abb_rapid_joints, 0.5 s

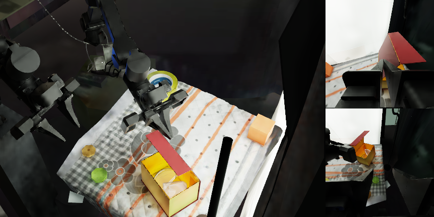R joints 0 75 68 -33 0 0, 386 -250 237, 77 0 -64, 0 -100 -1, 45. L joints -34 129 105 2 -10 -4, 563 -86 170, 86 -35 -38, -38 -93 0, 1. Camera 872 -578 942, -36 55 -75, 83 56 0
T_ROB_R: MoveAbsJ [-0.2,75.1,67.9,-32.8,-0.2,0.2], vmax, fine, tool0;
T_ROB_R: g_MoveTo 45.1;
T_ROB_L: MoveAbsJ [-33.5,129.5,105.0,1.7,-10.4,-4.5], vmax, fine, tool0;
T_ROB_L: g_MoveTo 0.6;

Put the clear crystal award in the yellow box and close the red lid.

T_ROB_R: g_MoveTo 45.7;
T_ROB_L: MoveAbsJ [-39.3,136.4,106.1,6.8,-15.5,-7.2], vmax, fine, tool0;
